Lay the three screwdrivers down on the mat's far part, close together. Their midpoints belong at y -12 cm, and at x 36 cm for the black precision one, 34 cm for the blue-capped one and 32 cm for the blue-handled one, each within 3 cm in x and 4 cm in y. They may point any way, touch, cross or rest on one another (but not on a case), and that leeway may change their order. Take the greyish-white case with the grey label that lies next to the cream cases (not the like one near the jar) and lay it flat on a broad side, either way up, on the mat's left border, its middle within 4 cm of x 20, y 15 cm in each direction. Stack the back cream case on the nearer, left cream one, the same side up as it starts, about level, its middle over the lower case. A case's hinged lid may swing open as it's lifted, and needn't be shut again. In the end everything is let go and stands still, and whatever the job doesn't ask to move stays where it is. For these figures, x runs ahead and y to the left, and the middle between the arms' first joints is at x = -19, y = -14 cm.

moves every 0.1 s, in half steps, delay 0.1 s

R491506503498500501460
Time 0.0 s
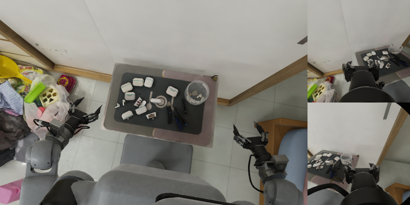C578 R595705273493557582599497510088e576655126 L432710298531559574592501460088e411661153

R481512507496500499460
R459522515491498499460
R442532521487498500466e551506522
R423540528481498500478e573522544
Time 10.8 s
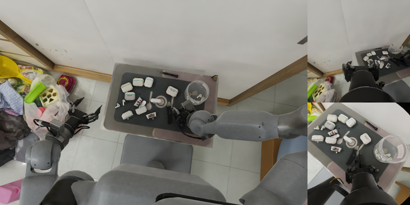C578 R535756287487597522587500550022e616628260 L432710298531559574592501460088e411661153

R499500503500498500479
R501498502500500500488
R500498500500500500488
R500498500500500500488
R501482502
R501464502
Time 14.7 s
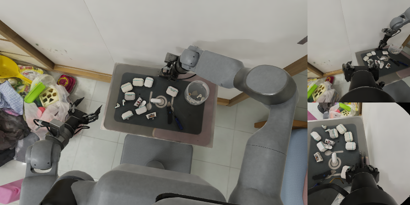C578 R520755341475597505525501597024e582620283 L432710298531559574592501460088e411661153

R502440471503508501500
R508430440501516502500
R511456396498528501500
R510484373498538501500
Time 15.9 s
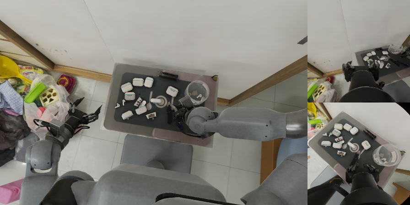C578 R532743284487596523587500549024e617623259 L432710298531559574592501460088e411661153

R506520440498512501500
R503518456498506501500
R501510480
R502504489e505510492
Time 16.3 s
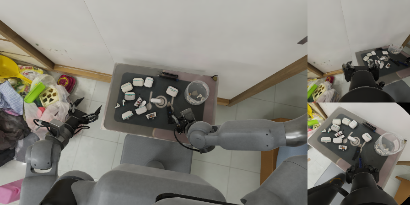C578 R532746276488596524590500544024e619628257 L432710298531559574592501460088e411661153

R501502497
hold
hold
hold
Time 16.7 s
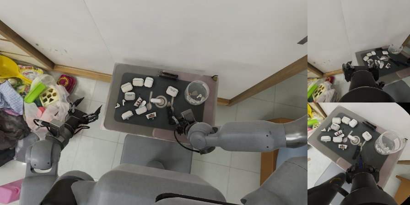C578 R533747275488597523590500543024e619629256 L432710298531559574592501460088e411661153

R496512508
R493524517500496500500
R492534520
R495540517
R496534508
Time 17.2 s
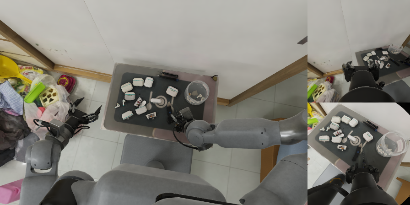C578 R531753279488596523589500545024e617631258 L432710298531559574592501460088e411661153

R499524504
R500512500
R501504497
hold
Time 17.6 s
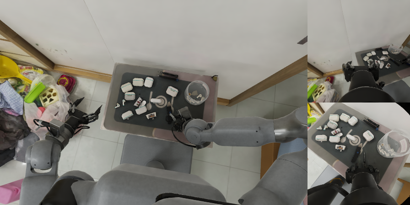C578 R531755280488596523589500545024e616633259 L432710298531559574592501460088e411661153

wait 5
R497486499
R498472501
R517458489
R534450477
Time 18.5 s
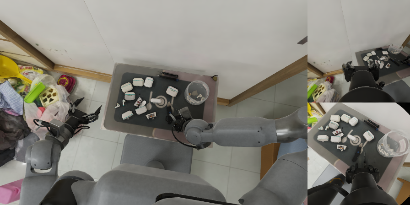C578 R532751279488596523589501545024e618631257 L432710298531559574592501460088e411661153

R541468466
R540488464
R532498469e532502452
R520498480e523506464
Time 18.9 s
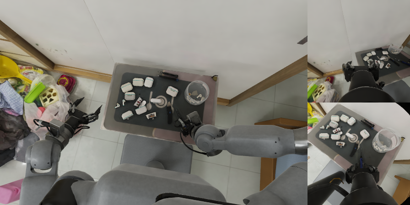C578 R540747272488597523589500545024e625626249 L432710298531559574592501460088e411661153

R508498493
hold
hold
hold
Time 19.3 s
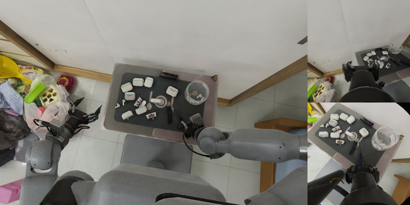C578 R541747271488597523589500545024e626627246 L432710298531559574592501460088e411661153

R496504508
R493510515
R489524523
R490534525
R492534520
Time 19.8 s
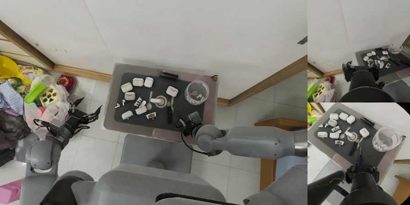C578 R539751274488597523589501545024e624629249 L432710298531559574592501460088e411661153

R497530514
R497520510
R498514507
R498506505
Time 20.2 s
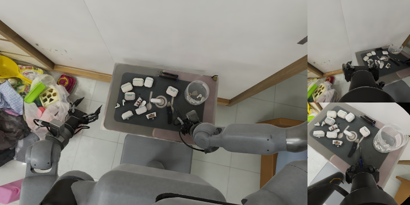C578 R538755276488597523589500545024e622632251 L432710298531559574592501460088e411661153

R499502504
hold
hold
hold
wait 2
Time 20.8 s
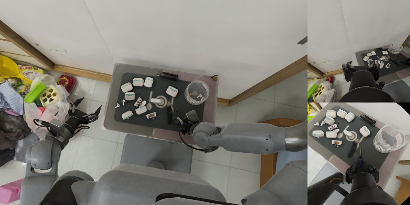C578 R539755276488597523589500545024e622632252 L432710298531559574592501460088e411661153

hold
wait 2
R500500500500500500476
R500500500500500500476
R500500500500500500486
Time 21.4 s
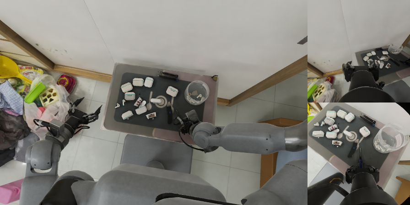C578 R538755276488597523589500545014e622632252 L432710298531559574592501460088e411661153

R500500500500500500487
R500500500500500500487
hold
R500482500
R500464500
R484440527500490500490
R470428553500482500490
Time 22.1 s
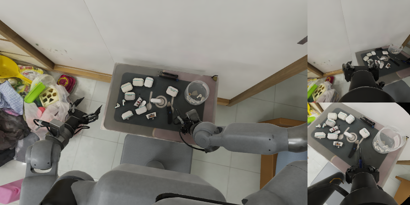C578 R538750277488597521588501547014e621628253 L432710298531559574592501460088e411661153

R451450594503470501490
R445484611502458499490
R457498628504454499490
R467498633504452499490
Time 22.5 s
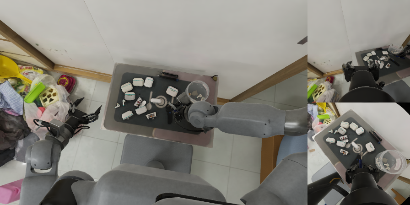C578 R525743296480597517570502572014e613620263 L432710298531559574592501460088e411661153

R485498635503454497490e425450563
R496498635503456497490e418446561
R511502626503464497490
R515508613503474497490
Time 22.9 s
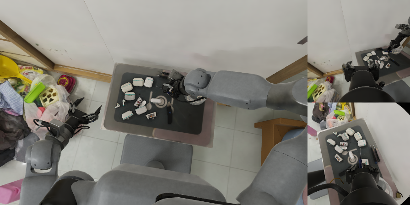C578 R521743321475596509541502591014e598614275 L432710298531559574592501460088e411661153

R514526586503482497490
R511542566501488497490e443516531
R511552530e459524521
R512548517
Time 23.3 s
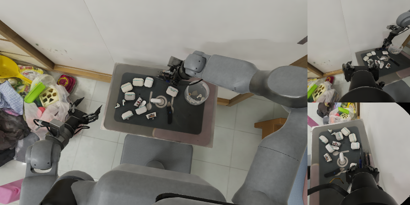C578 R521750334475596508531501595014e589616281 L432710298531559574592501460088e411661153

R510536503
R504526501
R503512503
R504506501
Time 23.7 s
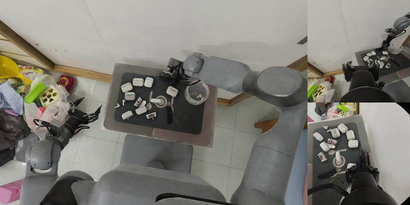C578 R522755334475597507532501595014e586619282 L432710298531559574592501460088e411661153

R504500501
R504500501
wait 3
R502500499502500499514 L508506504499504503465
R502500499502500499508 L515512507497506503465
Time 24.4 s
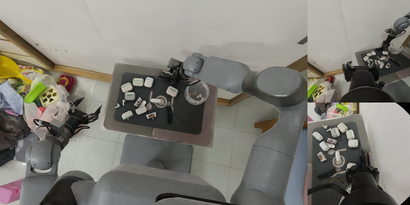C578 R522755334475597508532500595015e586619282 L433711299532560573591501459078e409661154

R501480497500500500506 L533524516495516508475
R503460501 L544534520490524514493e406490568
R503418501501500504500 L549534523488530515500e386482590
R499386498501498508500 L547536519487534517500
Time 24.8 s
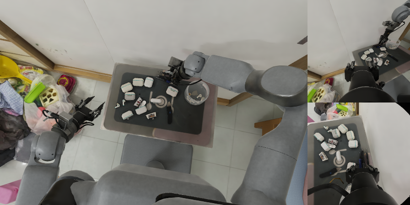C578 R523747334475596508532500595022e591613279 L440717302537567564584506446054e396661166

R524378485504496518500 L541534519487532517500
R547386466506494523500 L540530517487532517500
R582424445506494521500 L536528517489532517500e413456629
R590454436506492521500 L534528518489532517500e414432644
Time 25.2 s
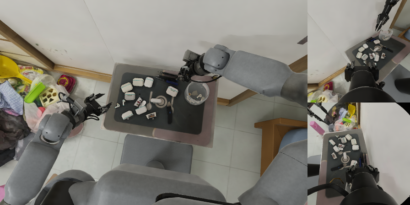C578 R532724330461591512528499596022e607602266 L449723305541577549568509428054e379656189

R585478435502496516500e595508404 L531534514488534519500
R569484450502498512500e574516416 L531532516488534519500
R537486467502498510500 L531532516487532517500e467416667
R527492480 L524532519488532519500e487430658
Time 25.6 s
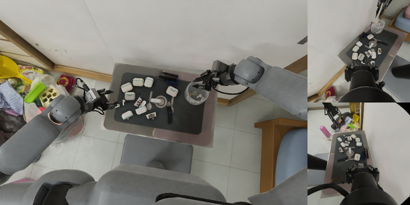C578 R548721319452587512525500597022e621601251 L457730308541586531548508413054e368644218

R512494491 L522534520489532521500
R503498497 L531536521487534522500e522466643
L535542526485538524500e540454670
L534552530485544529500e561444693
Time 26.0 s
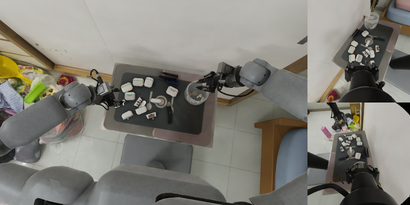C578 R549721318452587512525501597022e623601248 L463735309539590519533506406054e369637242

L529556534486544531500e572450689
L521556539486542533500e578456676
L504542541493532528500e568460635
L496524537500518517500e545472577
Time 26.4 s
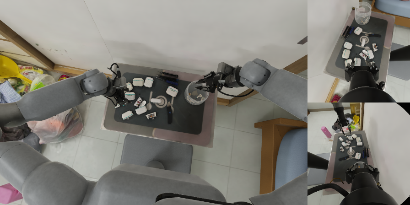C578 R549721318452587512525501597022e623601248 L470744313529596503510500401054e377634263

L495512515500506506500
L499504503
hold
hold
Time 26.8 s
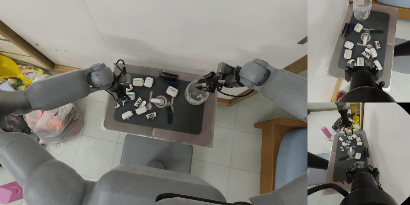C578 R549721318452587512525501597022e623601248 L469745315526597503508501400054e382632271

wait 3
L508514497
L514530497500504500500
L513542495
L508548497498502501500
L503538497e518502519
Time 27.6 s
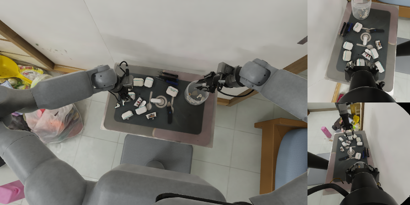C578 R549721318452587512525501597022e623601248 L472752315526596502506501400054e384634273

L501526497e512494517
L499510503
hold
hold
